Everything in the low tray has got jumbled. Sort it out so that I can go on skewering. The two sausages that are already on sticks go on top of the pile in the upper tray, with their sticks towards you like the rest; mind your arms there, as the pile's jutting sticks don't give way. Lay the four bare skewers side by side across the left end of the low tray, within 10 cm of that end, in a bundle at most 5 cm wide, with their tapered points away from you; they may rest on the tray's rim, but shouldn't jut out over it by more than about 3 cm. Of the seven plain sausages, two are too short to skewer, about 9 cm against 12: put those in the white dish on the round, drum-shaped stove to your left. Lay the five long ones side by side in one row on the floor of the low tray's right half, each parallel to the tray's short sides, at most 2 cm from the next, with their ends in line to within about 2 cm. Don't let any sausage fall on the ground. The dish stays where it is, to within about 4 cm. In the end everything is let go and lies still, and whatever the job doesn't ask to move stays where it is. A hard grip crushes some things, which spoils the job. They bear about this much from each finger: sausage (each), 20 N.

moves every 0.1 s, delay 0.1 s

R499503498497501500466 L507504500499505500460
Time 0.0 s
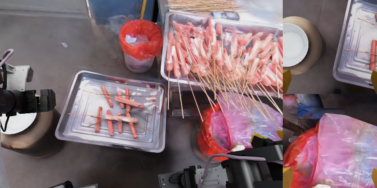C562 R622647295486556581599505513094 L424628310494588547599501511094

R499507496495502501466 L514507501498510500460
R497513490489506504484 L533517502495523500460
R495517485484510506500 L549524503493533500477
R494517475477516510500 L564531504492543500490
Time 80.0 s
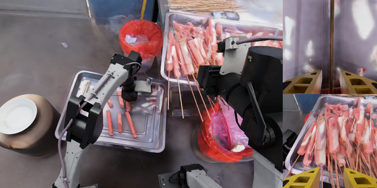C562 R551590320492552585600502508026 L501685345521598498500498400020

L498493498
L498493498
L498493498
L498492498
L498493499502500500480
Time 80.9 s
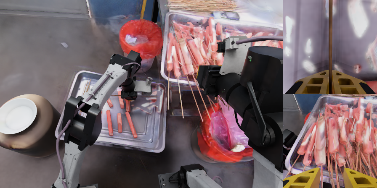C562 R551590320492552585600502508026 L501683344521598499500499400001

L500477502
L502471506
L502472507
L502481506
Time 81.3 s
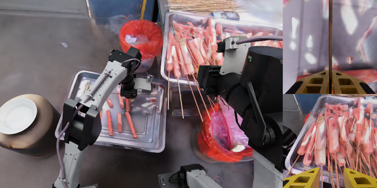C562 R551590320492552585600502508026 L501676343521598499500499400001

L501491506
L500502504
L501508504
L500512503
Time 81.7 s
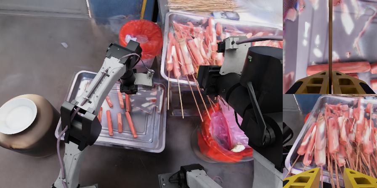C562 R551590320492552585600502508026 L501668344523597502500502400001

L500513503497500502500
L500513503497500502500
L500513504
L500513503
L499508502
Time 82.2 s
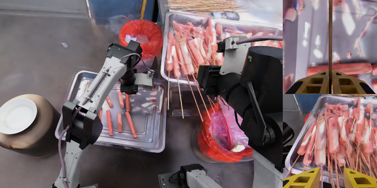C562 R551590320492552585600502508026 L501670344522597500500501400001

L499502501
hold
hold
hold
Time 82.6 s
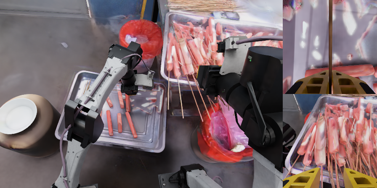C562 R551590320492552585600502508026 L501672345522598499500499400001

hold
L492500499501495500500
L486500498501489500500
L467498493500475500500
L452488492501462499500
L434481492503448498500
